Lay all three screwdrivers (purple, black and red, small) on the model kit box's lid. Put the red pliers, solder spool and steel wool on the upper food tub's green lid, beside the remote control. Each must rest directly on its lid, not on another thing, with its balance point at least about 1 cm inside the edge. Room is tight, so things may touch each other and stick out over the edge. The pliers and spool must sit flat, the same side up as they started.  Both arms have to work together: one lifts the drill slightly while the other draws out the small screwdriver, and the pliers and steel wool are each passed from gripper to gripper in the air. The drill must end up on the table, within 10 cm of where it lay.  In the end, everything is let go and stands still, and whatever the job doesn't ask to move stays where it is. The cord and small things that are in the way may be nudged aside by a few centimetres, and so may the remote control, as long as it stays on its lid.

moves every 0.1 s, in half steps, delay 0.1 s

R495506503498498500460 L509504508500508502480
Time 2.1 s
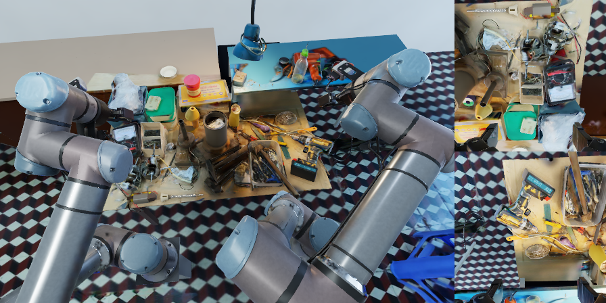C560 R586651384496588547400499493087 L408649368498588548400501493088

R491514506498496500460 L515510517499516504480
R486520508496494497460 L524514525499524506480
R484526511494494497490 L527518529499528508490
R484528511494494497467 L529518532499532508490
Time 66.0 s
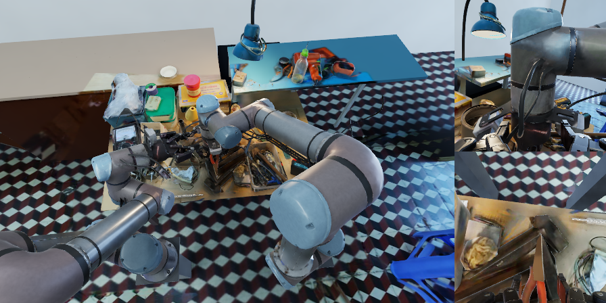C560 R483724371503599487403500477046 L468677367580531552558483420064

hold
R500504500
R500506498
R500506498500498500500
R500508498
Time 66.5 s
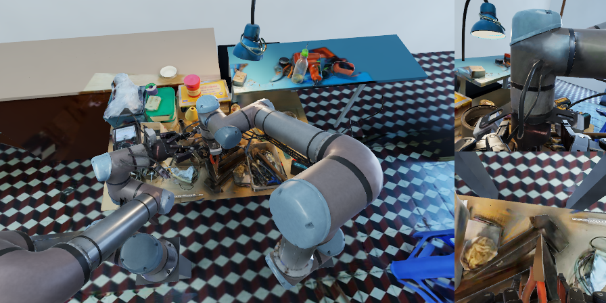C560 R483725371503599487403499477046 L468677367580531552558484420064

R500508498
R500508498
R500508498
R500508498
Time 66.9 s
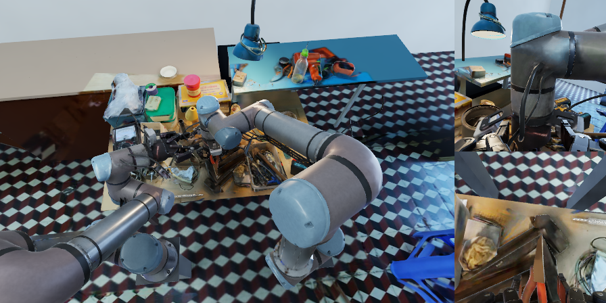C560 R483726371503599487403499477046 L468677367580531552558484420064

R500508498500498498500
R500508498
R500508498
R500508498
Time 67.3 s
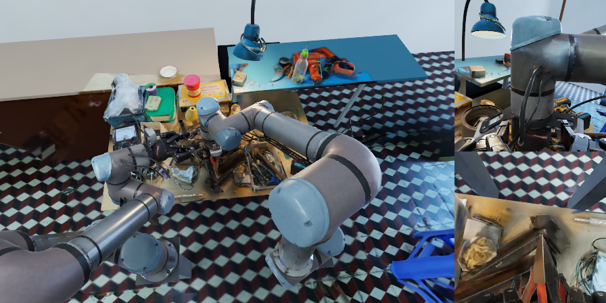C560 R483727371503599487403500476046 L468677367580531552558483420064

R500508498
R500508498
R500508498
R500508498
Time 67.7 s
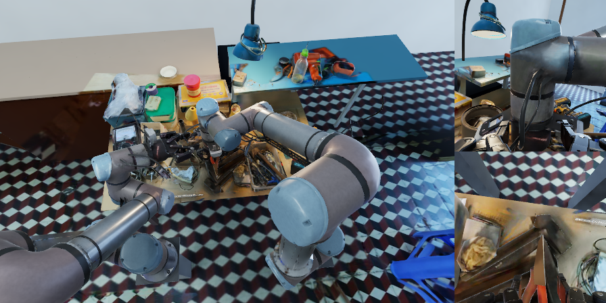C560 R483728371503599487403500476046 L468677367580531552558483420064

R500508498500498500500
R500508498
R500508498
R498508498
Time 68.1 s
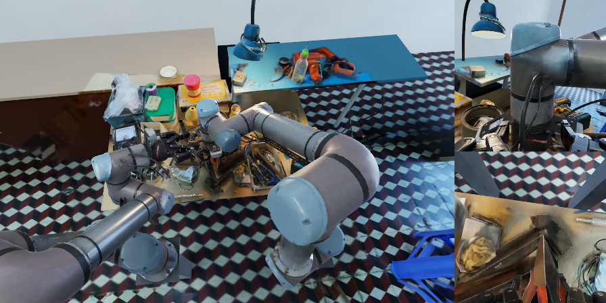C560 R483729370503599487403500475046 L468677367580531552558483420064

R498508498
R498508498
R500508498500498500500
R500508498
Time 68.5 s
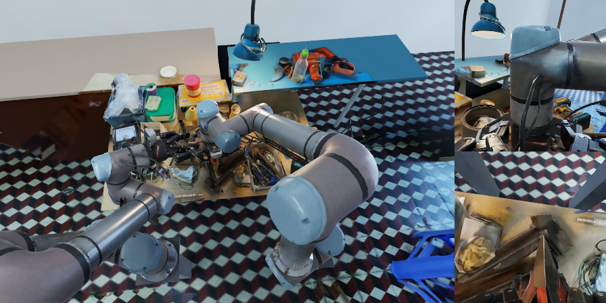C560 R483730370503599487403500475046 L468677367580531552558483420064

R500508498
R500506498
R500506498
R500508498
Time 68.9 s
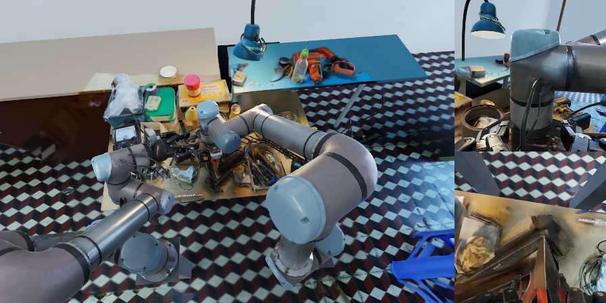C560 R483731370503599487403500474046 L468677367580531552558483420064

R500508498500498500500
R500508498
R500508498
R500508498
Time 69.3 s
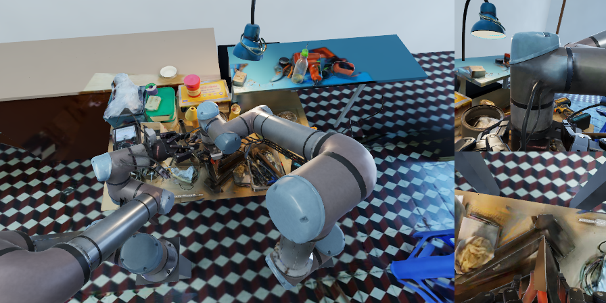C560 R483732370503599487403500474046 L468677367580531552558483420064

R498508498
R498508498
R498508498500498498500
R500508498
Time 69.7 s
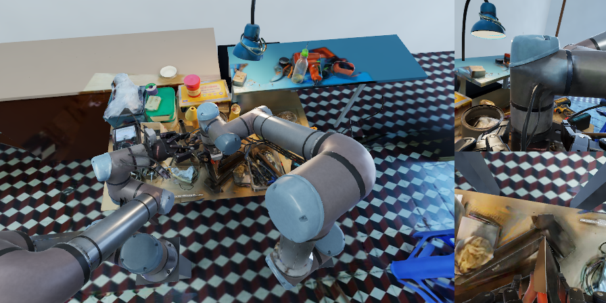C560 R483733370503599487404500474046 L468677367580531552558483420064

R500508498
R500508498
R500508498
R500508498
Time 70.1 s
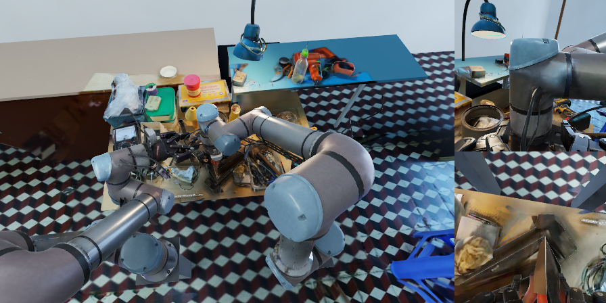C560 R483734370504599487404500473046 L468677367580531552558483420064

R500508498
R500508498500498500500
R500508498
R500508498
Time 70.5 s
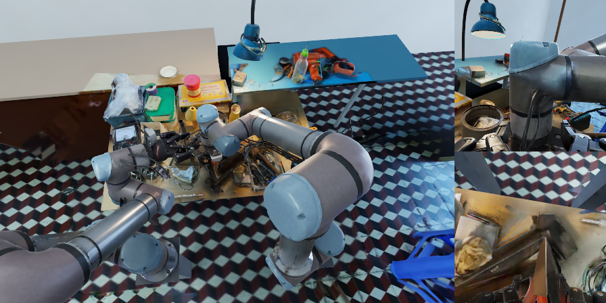C560 R483735369504599487404500473046 L468677367580531552558483420064

R500508498
R500508498
R500508498
R500508498
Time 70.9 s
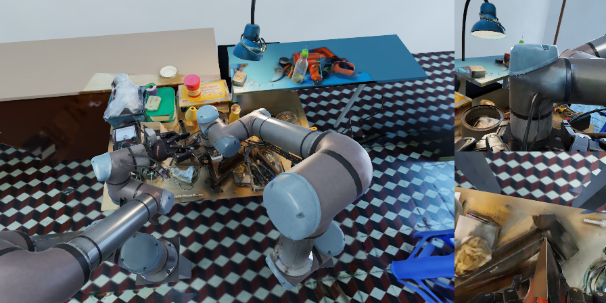C560 R483736369504599487404500472046 L468677367580531552558483420064

R500506500500498500500
R500506500
R500506500
R500508498
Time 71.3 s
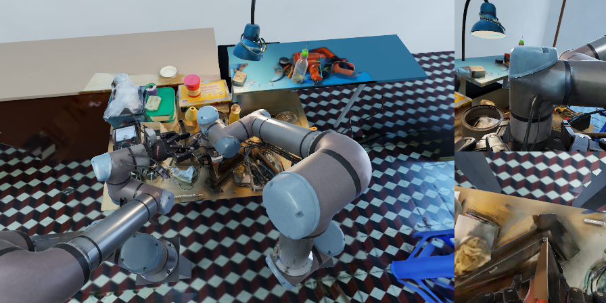C560 R483737369504599487404500472046 L468677367580531552558483420064

R500508498
R500508498
R500508498
R498508498
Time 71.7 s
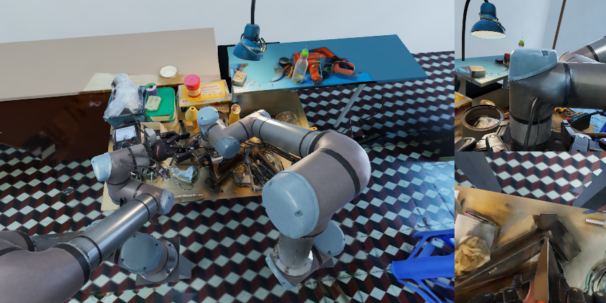C560 R483737369504599487404500471046 L468677367580531552558483420064

R498508498
R500508498
R500508498
R500508498
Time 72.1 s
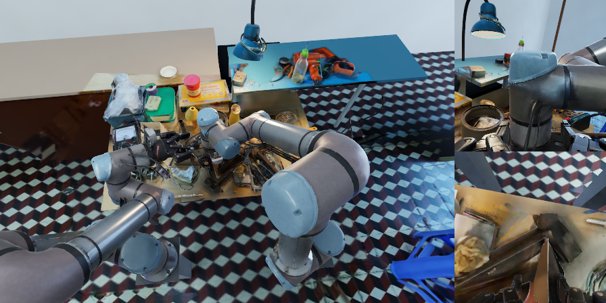C560 R483738369504599487404500471046 L468677367580531552558483420064

R500508498
R500508498
R500508500
R500508500
